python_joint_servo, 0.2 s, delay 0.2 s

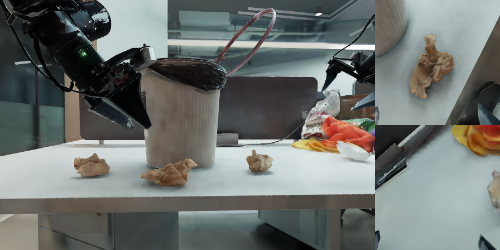R joints -22 109 88 -16 -28 26, 536 -417 184, 80 17 -57, -24 -78 -58, 87. L joints -26 85 54 -22 20 23, 314 94 118, 35 -56 -76, -81 -58 6, 86. Camera -33 -7 122, 100 2 -2, 2 -100 0
right.servo_j([-0.380, 1.899, 1.534, -0.277, -0.483, 0.449])
right.gripper.move(0.087)
left.servo_j([-0.449, 1.477, 0.938, -0.384, 0.354, 0.394])
left.gripper.move(0.086)

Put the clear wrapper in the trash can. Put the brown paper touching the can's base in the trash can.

right.servo_j([-0.345, 1.986, 1.577, -0.360, -0.207, 0.260])
left.servo_j([-0.468, 1.520, 0.890, -0.306, 0.367, 0.488])
left.gripper.move(0.087)
